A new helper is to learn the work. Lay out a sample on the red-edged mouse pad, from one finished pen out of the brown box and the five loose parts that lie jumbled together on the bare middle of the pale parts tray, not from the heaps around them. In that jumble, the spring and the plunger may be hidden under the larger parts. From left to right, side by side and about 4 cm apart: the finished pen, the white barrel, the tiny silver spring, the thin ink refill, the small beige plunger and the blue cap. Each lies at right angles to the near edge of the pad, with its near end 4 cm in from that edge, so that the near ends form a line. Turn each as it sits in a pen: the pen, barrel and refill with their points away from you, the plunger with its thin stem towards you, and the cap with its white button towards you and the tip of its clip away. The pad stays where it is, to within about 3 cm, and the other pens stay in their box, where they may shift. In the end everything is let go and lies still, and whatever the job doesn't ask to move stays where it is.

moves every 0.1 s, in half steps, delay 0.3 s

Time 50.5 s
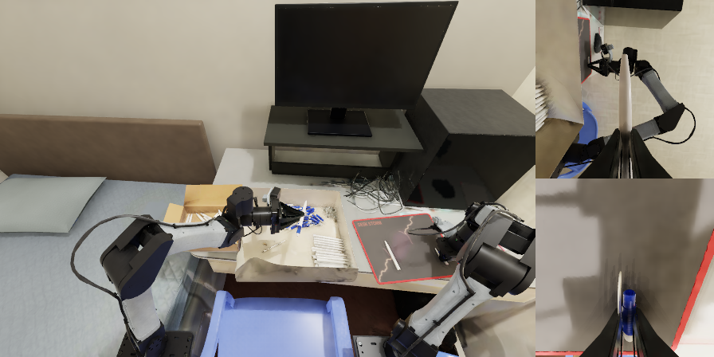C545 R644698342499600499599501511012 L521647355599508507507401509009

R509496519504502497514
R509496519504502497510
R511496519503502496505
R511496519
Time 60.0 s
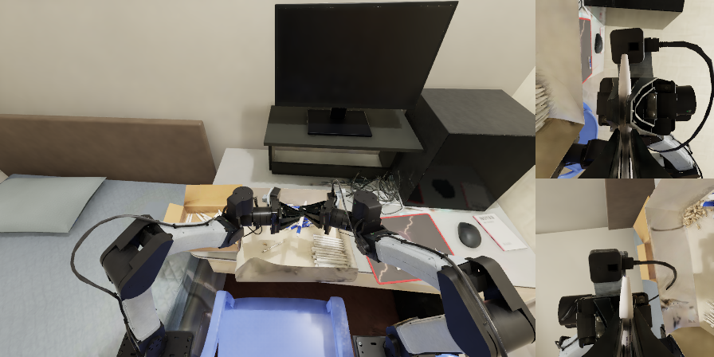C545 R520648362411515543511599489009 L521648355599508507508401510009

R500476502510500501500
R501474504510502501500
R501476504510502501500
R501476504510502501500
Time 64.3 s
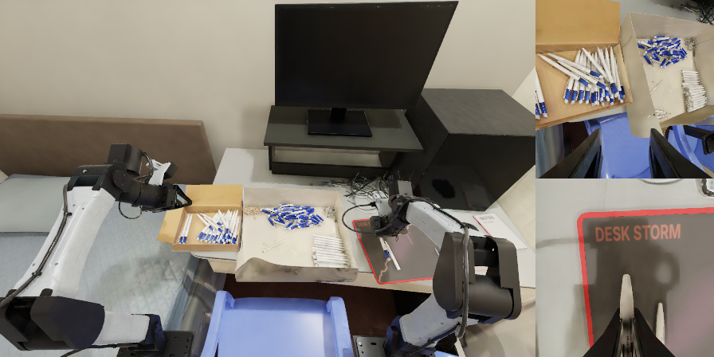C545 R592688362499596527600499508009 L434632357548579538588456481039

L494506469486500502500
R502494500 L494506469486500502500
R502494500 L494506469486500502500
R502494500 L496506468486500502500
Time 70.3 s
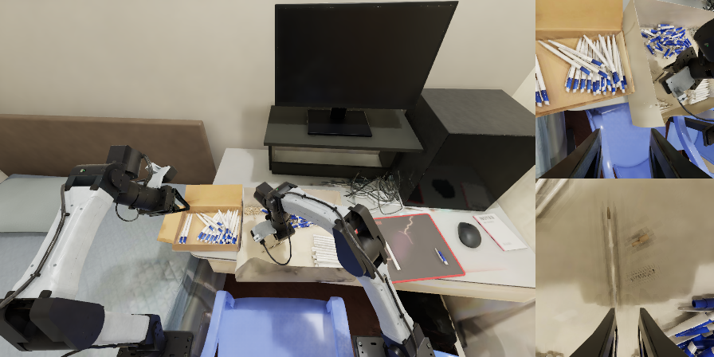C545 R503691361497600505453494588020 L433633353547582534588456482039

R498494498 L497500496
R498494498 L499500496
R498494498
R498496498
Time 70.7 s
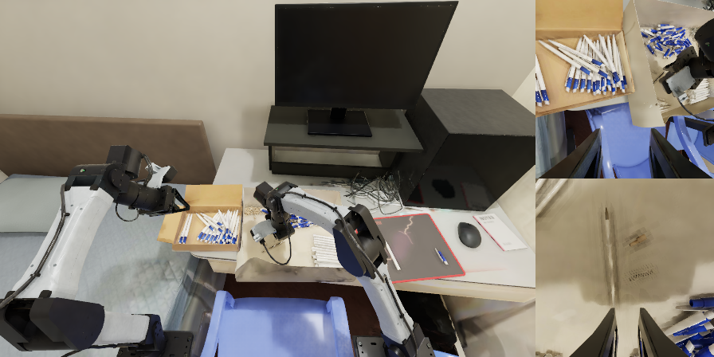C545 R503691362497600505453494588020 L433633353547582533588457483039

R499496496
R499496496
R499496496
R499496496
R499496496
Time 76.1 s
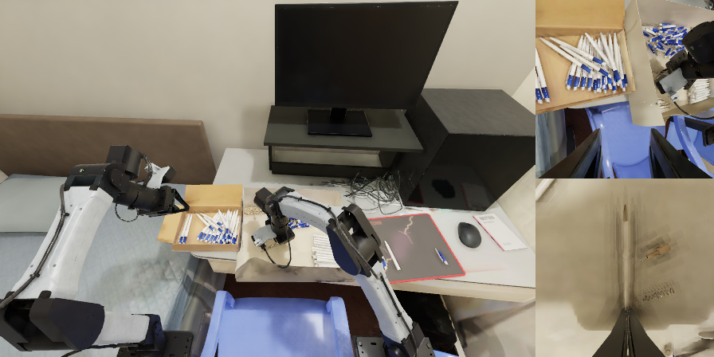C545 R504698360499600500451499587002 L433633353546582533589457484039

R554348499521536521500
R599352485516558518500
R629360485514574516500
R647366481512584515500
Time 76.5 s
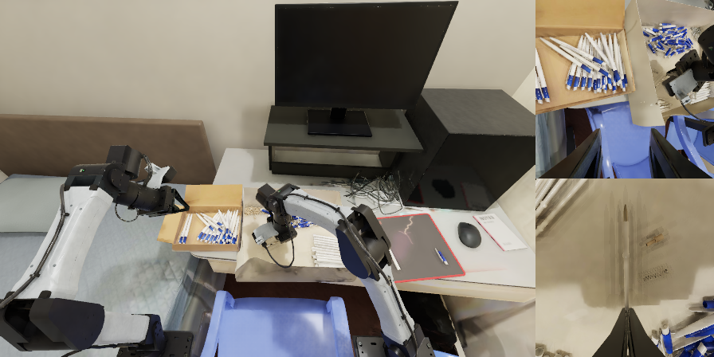C545 R506687358495600505455493589002 L433633353546582533589457484039

R650372478510586513500
R654386474509584511500
R659402469505582507500
R667424464503578504500
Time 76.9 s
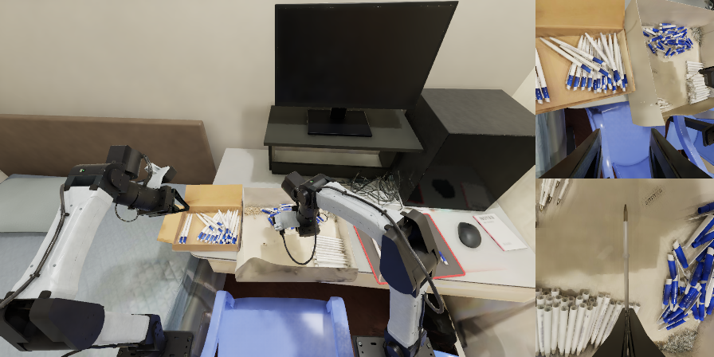C545 R527671356492599511491489599002 L433633353546582533589457484039

R668440462500574502500
R670460459500570500500
R668470460500568498500
R665486464506568499500
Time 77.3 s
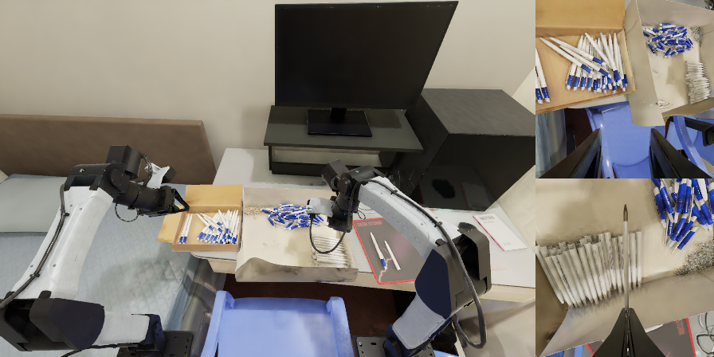C545 R553662354495599512531490594002 L433633353546582533589457484039

R661494469512568498500
R658506475520572495500
R654512488528574494500
R653518500533576492500
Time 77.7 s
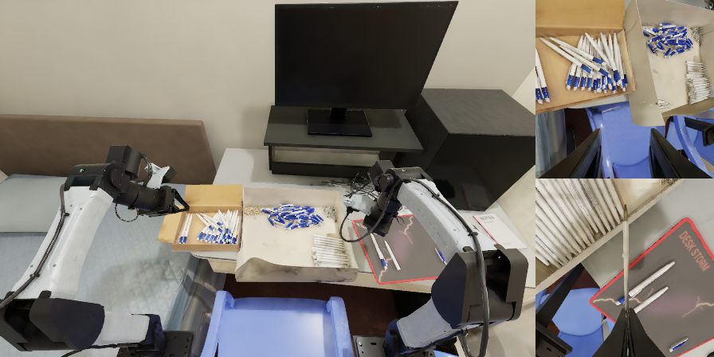C545 R582665348500600506564496576002 L433633353546582533589457484039

R658518505537580487500
R649518513535574487500
R637520514530568486500
R601530517519550491500
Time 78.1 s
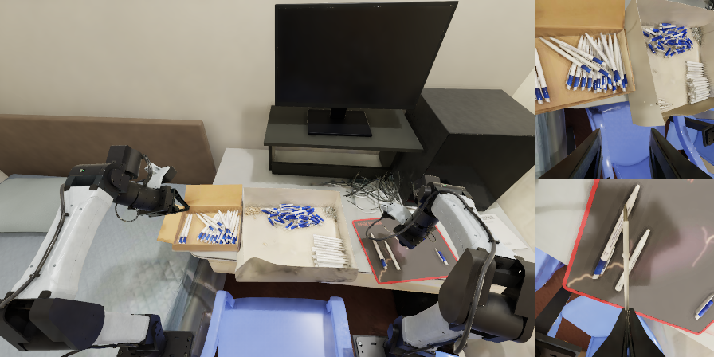C545 R609674343504599510592493539002 L433633353546582533589457484039

R570538513509536495500
R539540509500522500500
R523540507496514501500
R515534504494510503500
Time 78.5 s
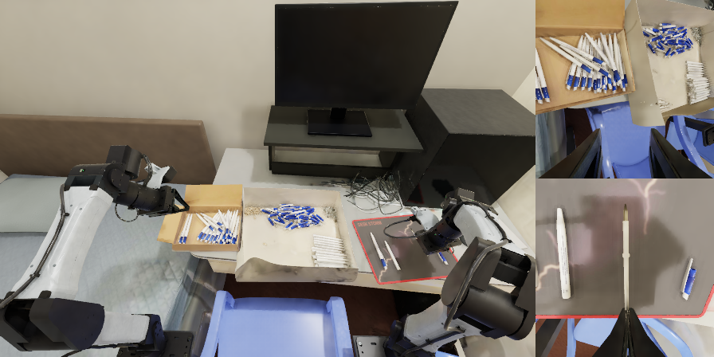C545 R623683342507599511598491516002 L433633353546582533589457484039

R512528500494508501500
R512508502500508498500
R515490504503508496500
R515478506507506493500
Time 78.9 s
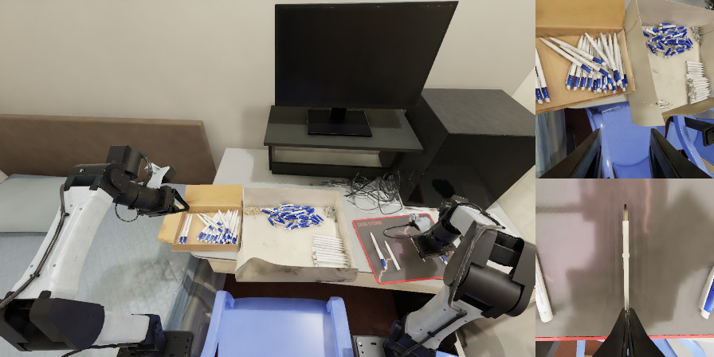C545 R623693342501600503599498514002 L433633353546582533589457484039

R515476506507506491500
R515476506507506491500
R515476506507506493500
R515476506507506493500
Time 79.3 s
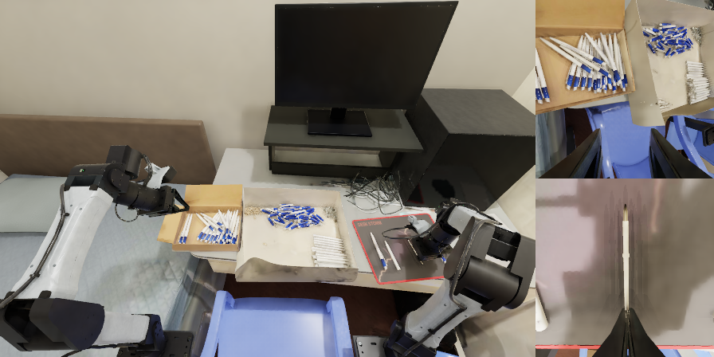C545 R623695342500600501599499513002 L433633353546582533589457484039

R515476506507506493500
R515476506507506491500
R515476506507506491500
R515476506507506491500
R515476506507504493500
R515476506507504493500
R515486504505504493500
R514496502501506496500
R514506500497506496500
R514514496496506499500
R516514496496508499500
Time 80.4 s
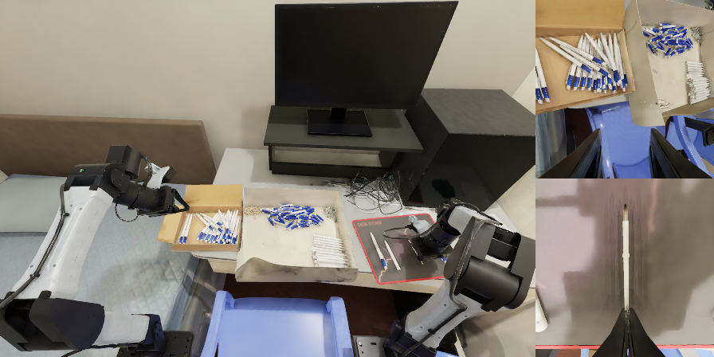C545 R623695342500600502599499512002 L433633353546582533589457484039

R518512498496508497500
R518506498497506496500
R516504498497506496500
R516504496497506494517
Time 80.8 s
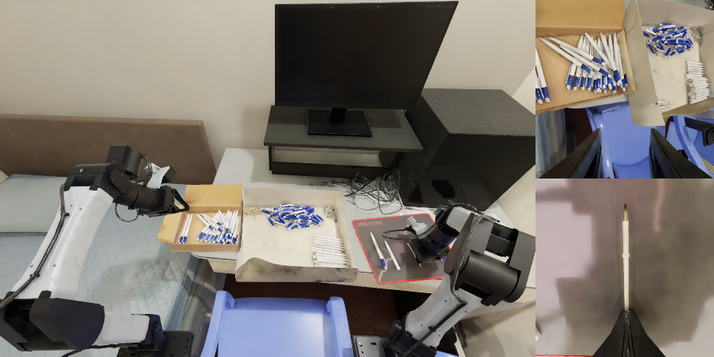C545 R623698341498600498599502511002 L433633353546582533589457484039

R514504496497506494517
R518504498499506492511
R520506497499504492500
R520506497499504492500
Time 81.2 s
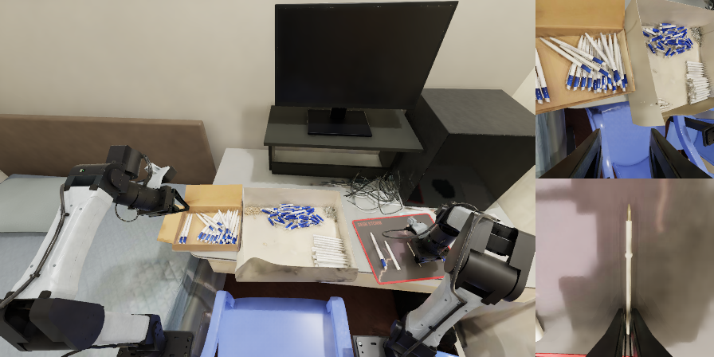C545 R622698341496600498599505511017 L433633353546582533589457484039

R520506497499504492500
R523484503504504487500
R527462507512504482500
R524434513519504477500
R519408520527502474500
R477386521525494479500
R438384520518488484500
R391388516509480493500
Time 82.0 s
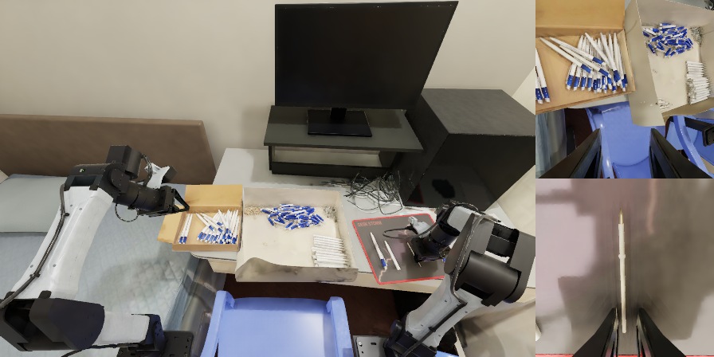C545 R624695343501600503599499510018 L433633353546582533589457484039

R370390511504478497500
R368386507502480500500
R368382505504482499500
R363390502504484499500
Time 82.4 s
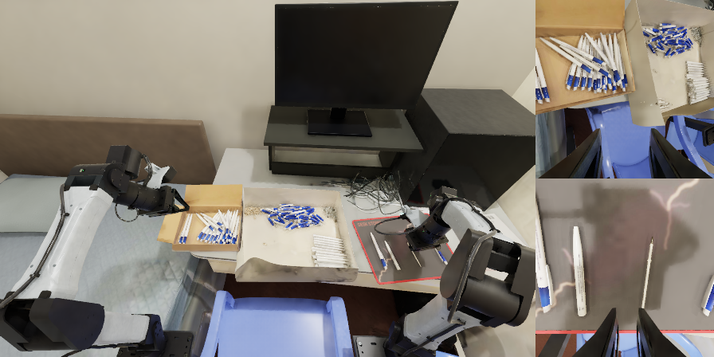C545 R610681347503600509597495523018 L433633353546582533589457484039

R359398498504484501500
R355414499506486503500
R353426503509488505500
R352450509511490507500
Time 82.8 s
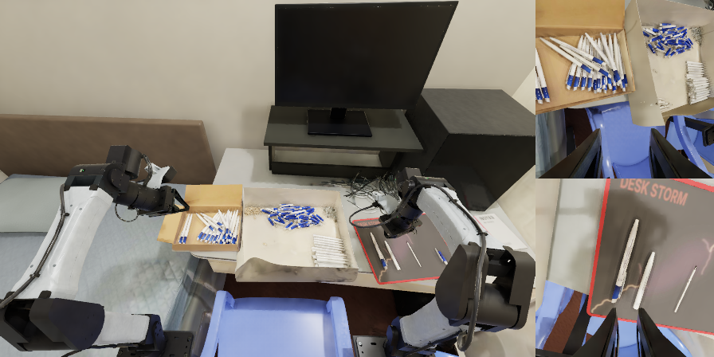C545 R582666351500599510591496541018 L433633353546582533589457484039

R349468518513492508500
R348490526513492508500
R347496536517490510500
R345504547520488512500
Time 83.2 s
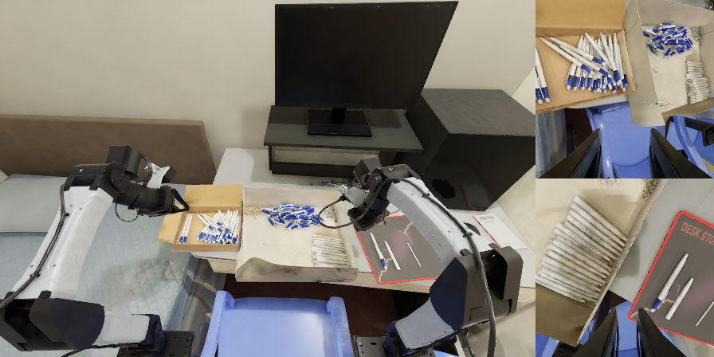C545 R556661352496599511585498553018 L433633353546582533589457484039

R345510551522486513500
R346518555522482513500
R344522555522480515500
R342522557522478515500
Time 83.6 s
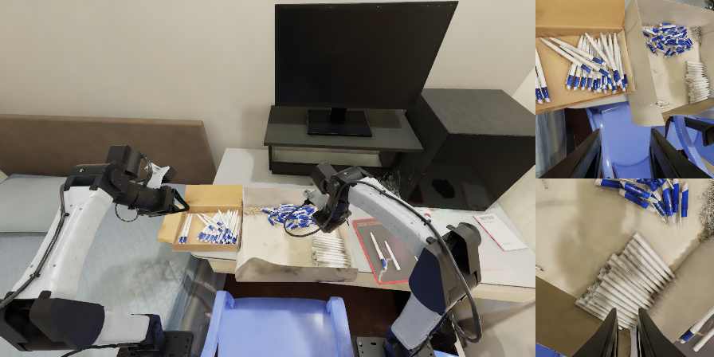C545 R534666355493599511579499561018 L433633353546582533589457484039

R340520557522478517500
R365522548518482514500
R394526540513486510500
R437532528507492505500
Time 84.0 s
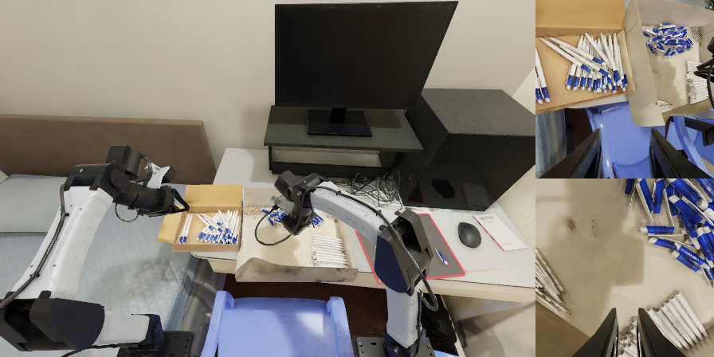C545 R507678361488598514568498573018 L433633353546582533589457484039

R463536523504496501500
R478530517502498500500
R482522515502498500500
R482500515506498503500
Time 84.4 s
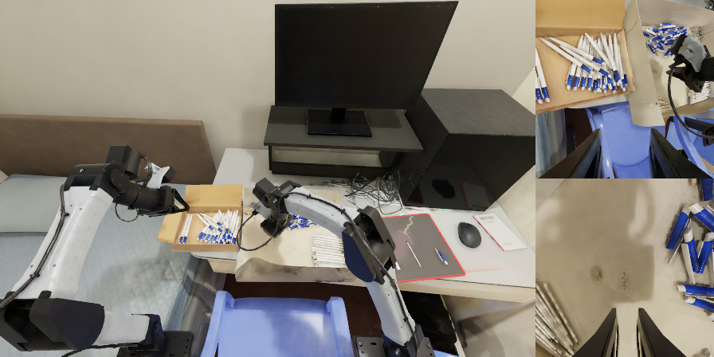C545 R498689363489599511565499576018 L433633353546582533589457484039

R482484515509498505500
R482472515511498507500
R482470515511498507500
R484470514511498507500
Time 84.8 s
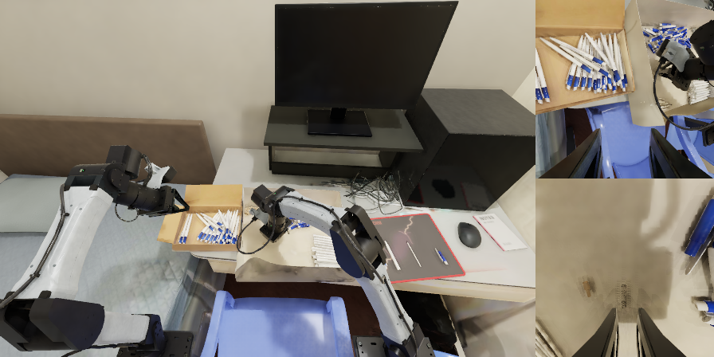C545 R498694363491599508565500576018 L433633353546582533589457484039

R484470514511498507500
R484470514511498507500
R484470514511498507500
R484470514509498507500
R485472512509498507500
R489474509509498505500
R493480507506500503500
R495480505
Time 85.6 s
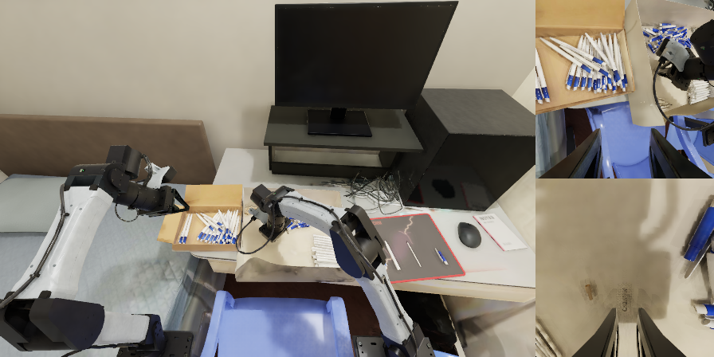C545 R497693364490599510565499576018 L433633353546582533589457484039

R497480504
R497480506
R497480506
R497480506
R497480506
R497480506
R497480506
R497482504
R497482504
R496494503500500502500
R498506502498500500500
R500516500496500499500
R504528499496500497500
R506528497495500495500
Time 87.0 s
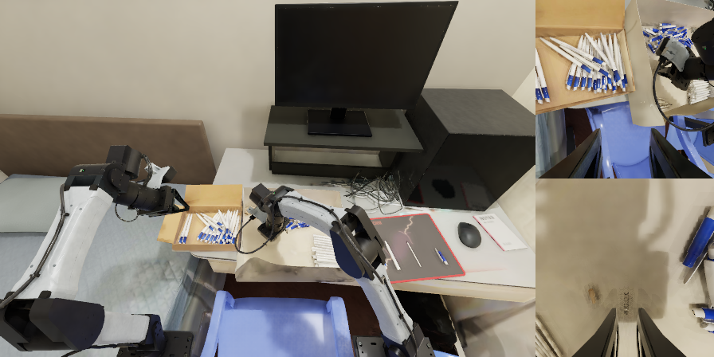C545 R496693364489599511564499577018 L433633353546582533589457484039

R506536497493500493500
R507540495493500493500
R507542495491500493500
R509542493491500493500
R509542493491500493500
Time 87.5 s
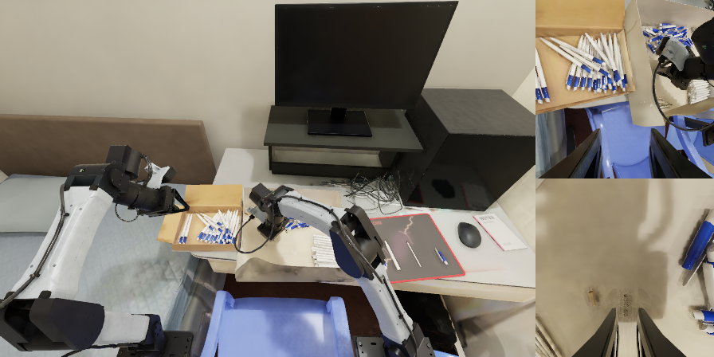C545 R496694364489599510564499577018 L433633353546582533589457484039

R509542493491500493500
R509536495493500493500
R507530495493500495500
R507526495495500495500
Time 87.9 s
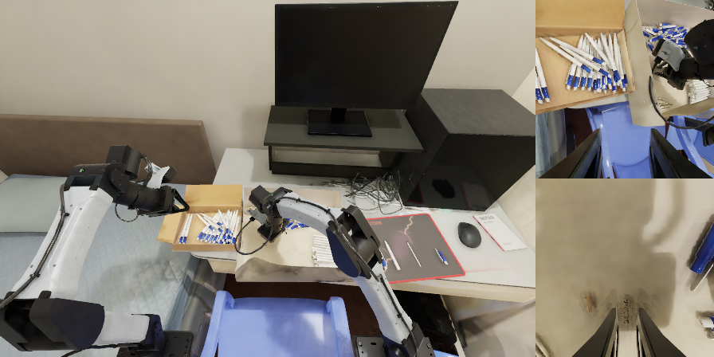C545 R496696364491599508564499577018 L433633353546582533589457484039

R508524497495500495500
R508524497495500495500
R507524495495500495500
R508524497495500495500
R507524495495500495500
R507524495496500497500
R507524495496500497500
R507524495495500495500
R509524495493500495500
R509524495493500495500
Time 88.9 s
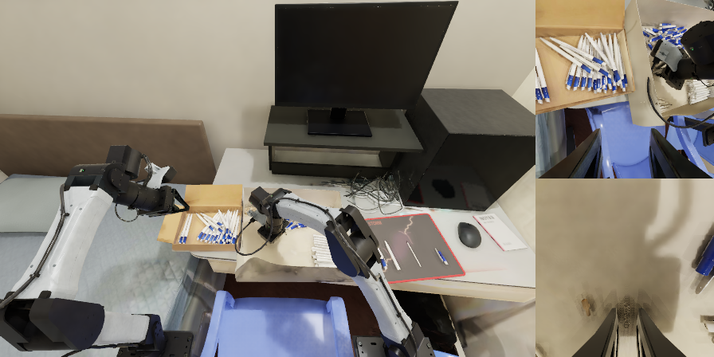C545 R496697364491599508564500577018 L433633353546582533589457484039

R509530493493500493500
R511536492491500493500
R511534492491500493500
R511532492493500493500
R511532492493500493500
R511532492493500493500
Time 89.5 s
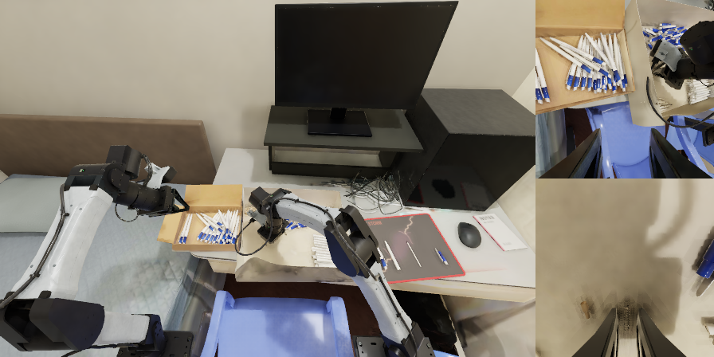C545 R496698364491599508564500577018 L433633353546582533589457484039

R511532492493500493500
R511532492493500493500
R511532492493500493500
R511530492493500493500
R509530493493500495500
R511530492493500495500
R511530492493500495500
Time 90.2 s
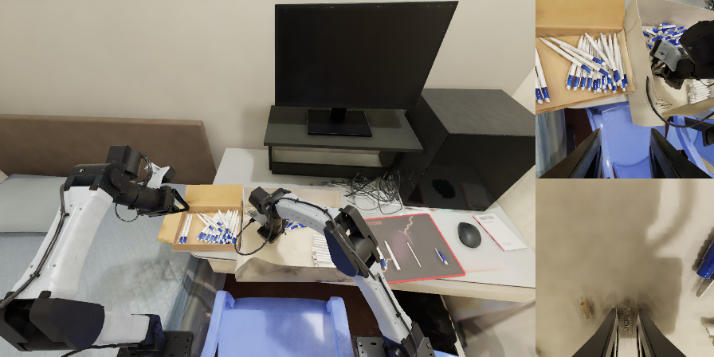C545 R496698364492599508564500577018 L433633353546582533589457484040

R511530492493500495500
R511530492493500495500
R511530492493500495500
R511530492493500495495
R511530492493500495495
R511530492495500495493
R511530492495500495494
R511530491495500493495
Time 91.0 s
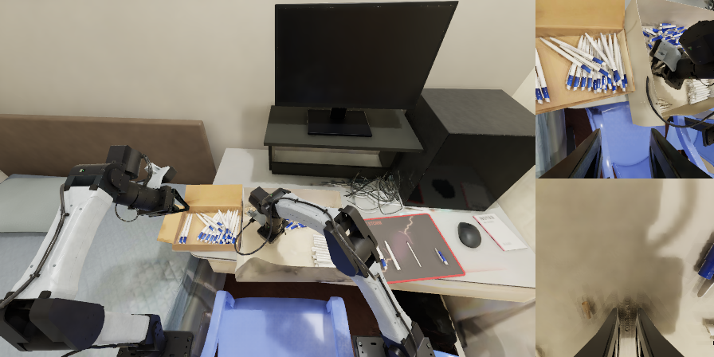C545 R496698364491599507564500577014 L433633353546582533589457484040

R511530491493500493495
R513530490493502493495
R513530490493502493500
R513530490493500493500
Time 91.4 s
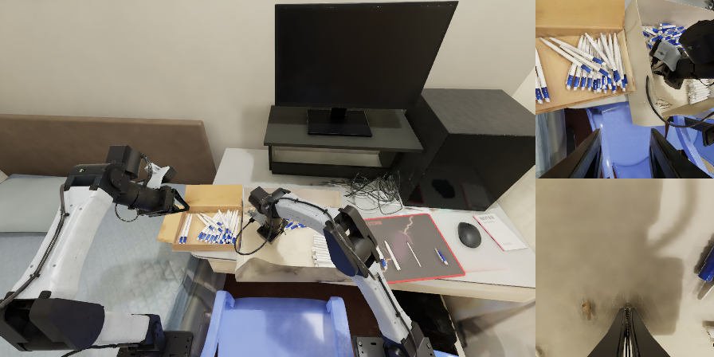C545 R496698364491599507564500577003 L433633353546582533589457484040

R513530490493502493500
R511508492497502496506
R507486495502500500500
R506460497507500505500
R502434500511502511500
R502406502516502514500
R501380506518502518500
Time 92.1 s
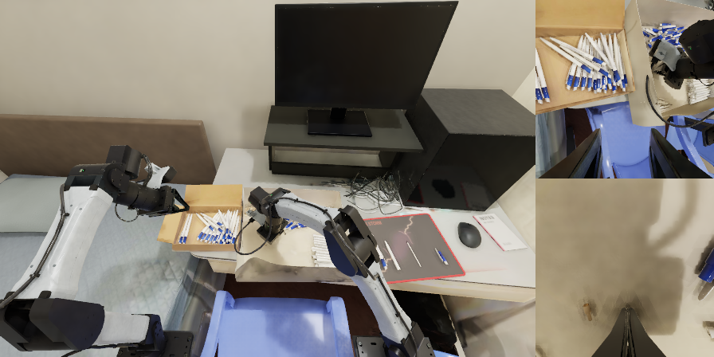C545 R496698364491599507564500577002 L433633353546582533589457484040

R521358505520508517500
R544344500520512517500
R591348484516520512500
R628358477511530507500
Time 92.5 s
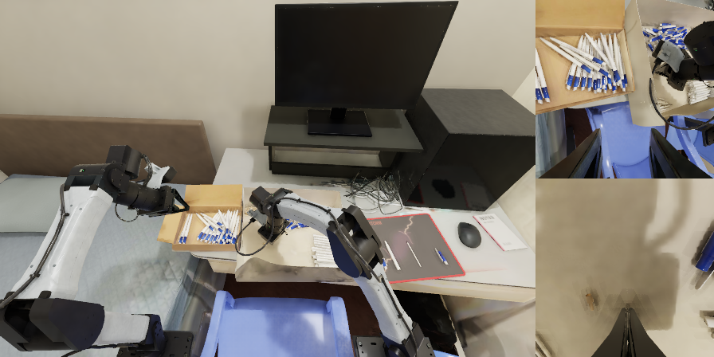C545 R496693363488599510564500577002 L433633353546582533589457484040

R654370472506534503500
R657376467506536501500
R658384461504534499500
R659392455504534497500
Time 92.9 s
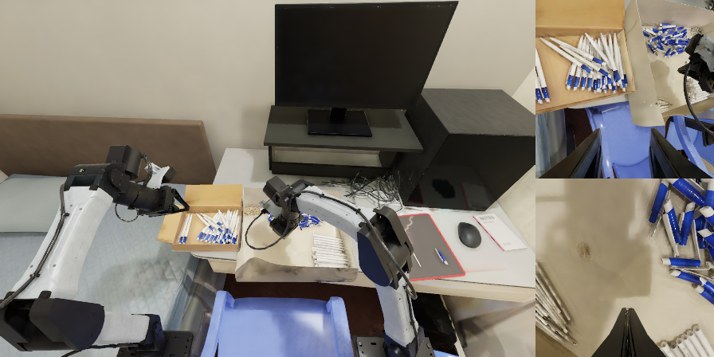C545 R516676360488598513573500568002 L433633353546582533589457484040

R665406450502532498500
R668420446499530496500
R670438445499526494500
R668452444499522492500
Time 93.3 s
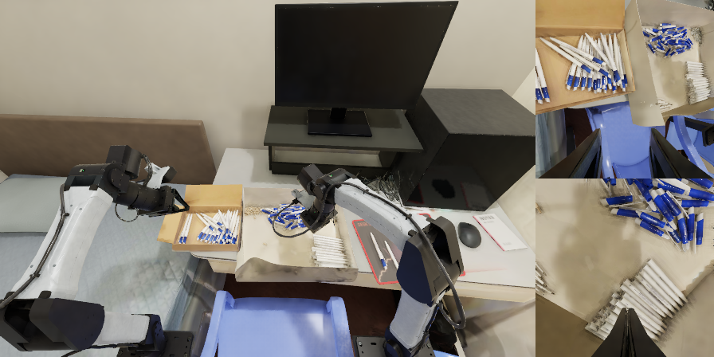C545 R537666356492599514583499555002 L433633353546582533589457484040

R666470444503520492500
R665482448507518491500
R659498455519518491500
R657508465529518490500
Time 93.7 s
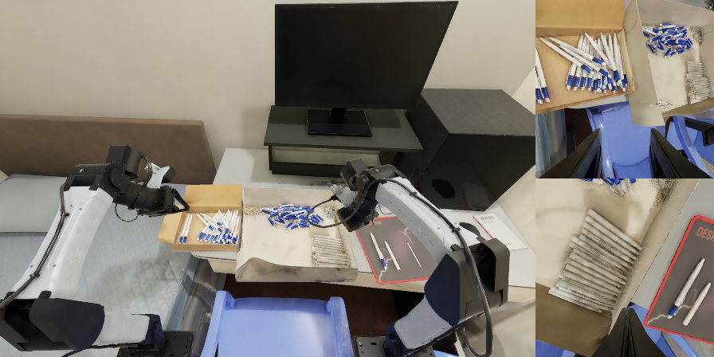C545 R569663350498600509593498538002 L433633353546582533589457484040

R650520478541520487500
R649524497550520483500
R634526509550516483500
R626524520550514483500
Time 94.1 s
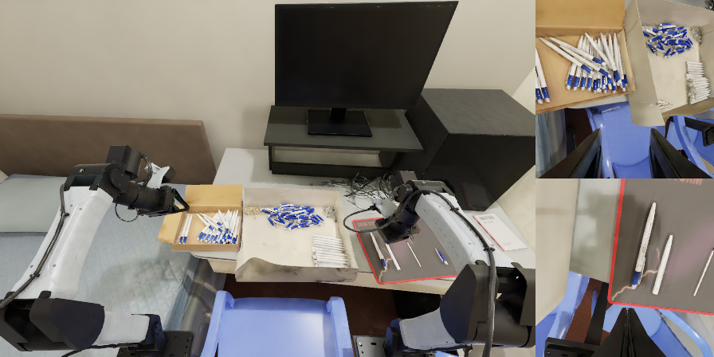C545 R595671341503599512598495521002 L433633353546582533589457484040

R587522529539506489500
R556522529527502492500
R528528529512496498500
R511538519503496506500
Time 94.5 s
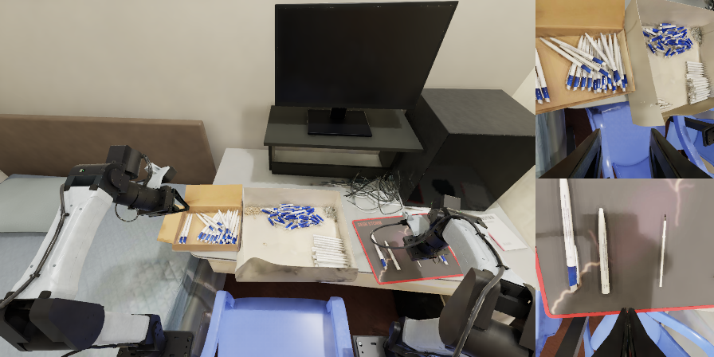C545 R613681337508597522599490507002 L433633353546582533589457484040

R504534512497498508500
R501528506497500508500
R501506508
R504488512510500499500
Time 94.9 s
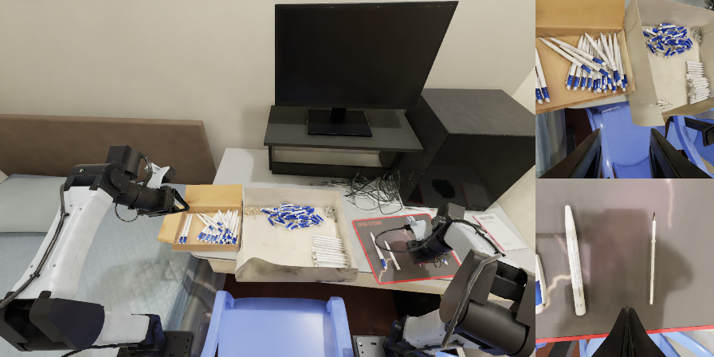C545 R615690339504598518599494510002 L433633353546582533589457484040

R506474513514500496500
R504474512514500496500
R503474510512502496500
R503474510512502496500
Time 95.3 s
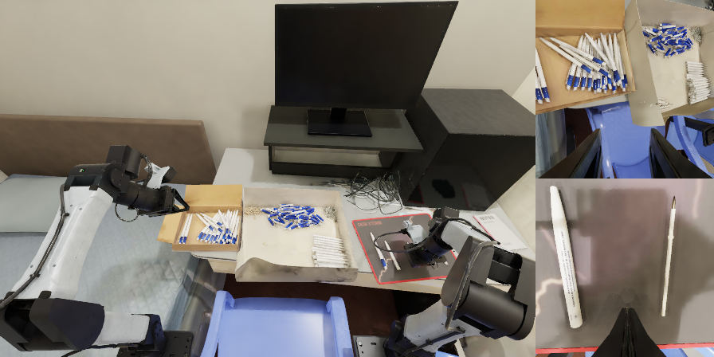C545 R615694339502599514599497510002 L433633353546582533589457484040

R503474510512502496500
R503474510512502496500
R503474510512502496500
R503474510512502496500
R501474508512502496500
R503474508512502496500
R501478506510502499500
R501484504506502499500
R501486504
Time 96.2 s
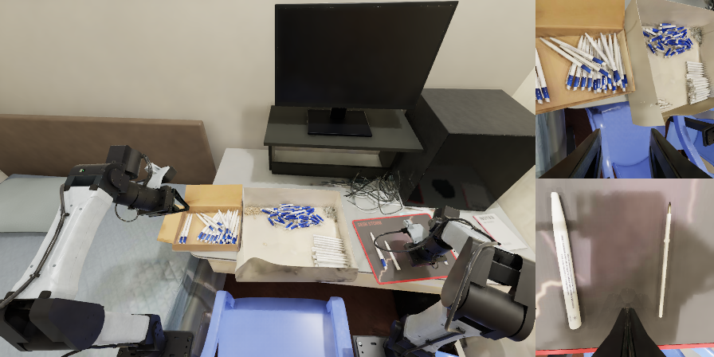C545 R615693340503599516599496510002 L433633353546582533589457484040

R501486504
R501486504
R501486504
R501486504
R501486504
R500488502
R500492502
hold
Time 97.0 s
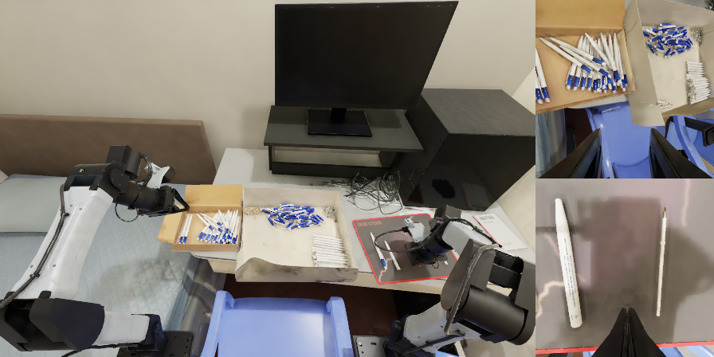C545 R615692340503598518599495510002 L433633353546582533589457484040

hold
hold
R497510496496500503500
R495520493493500505500
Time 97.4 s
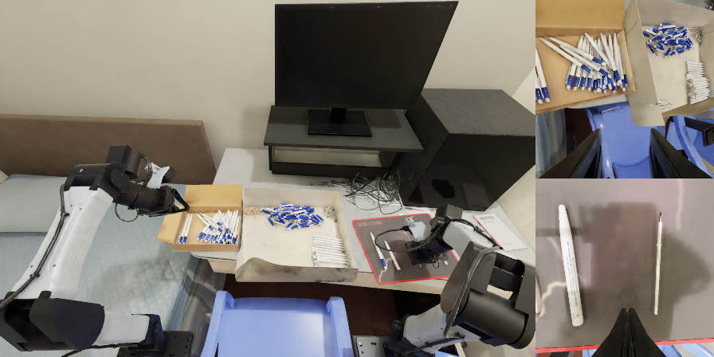C545 R615692340503598519599495510002 L433633353546582533589457484040

R492530489489500508500
R488540487485498510500
R488546483483498510500
R486546484483498510500
R488534487487500508500
R491524489491500505500
R493518491493500505517
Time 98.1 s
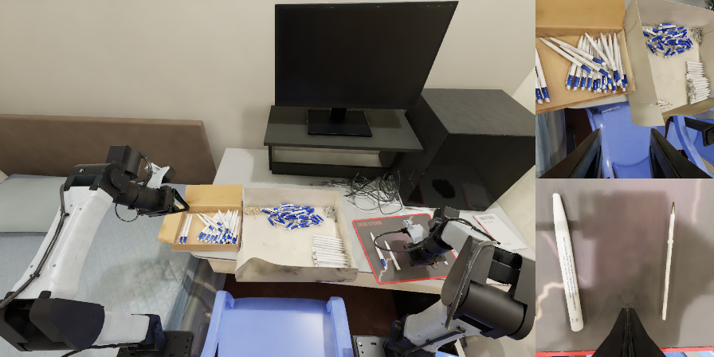C545 R614696339500599514600499510002 L433633353546582533589457484040

R493516491494498503517
R493516491494498503510
R493516491494498503500
R493516491494498503500
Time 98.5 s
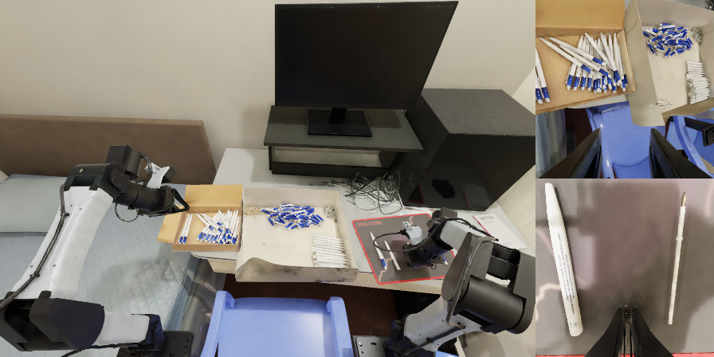C545 R614697339499599513600500509018 L433633353546582533589457484040

R493516491494498503500
R498494498502498498500
R503472504509500495500
R501446510517498490500
R498422516524496485500
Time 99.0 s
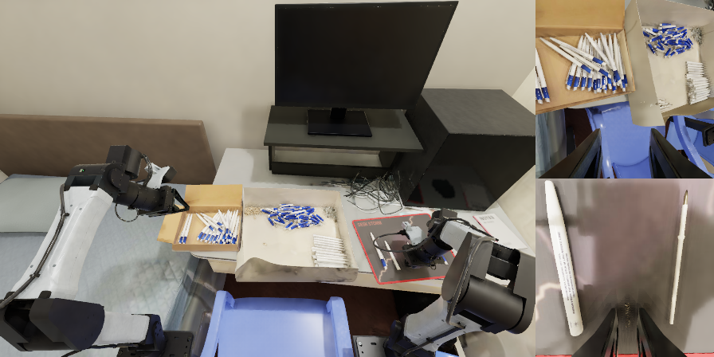C545 R614697339499599513600500509018 L433633353546582533589457484040

R464412515515490488500
R431410513503484494500
R398406509492478499500
R387400503484478500500
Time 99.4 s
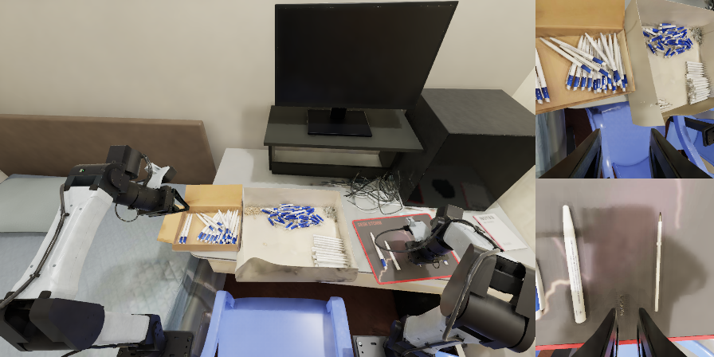C545 R614687341505597523599493510018 L433633353546582533589457484040

R378402494480480499500
R375406488476482499500
R369422485476484499500
R367440487478484499500
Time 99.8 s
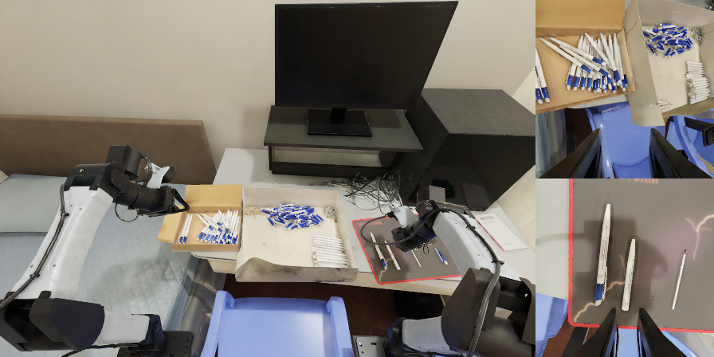C545 R595671346501597523596493527018 L433633353546582533589457484040

R362470492480486499500
R361486500486488500500
R358502513496490503500
R356510523504490503500
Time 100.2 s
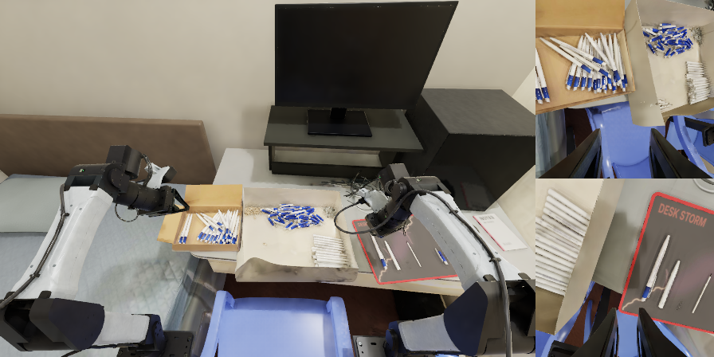C545 R566658347495599515590498545018 L433633353546582533589457484040

R353520533511488511500
R347524548520486516500
R344532557527484523500
R337536562530480528500
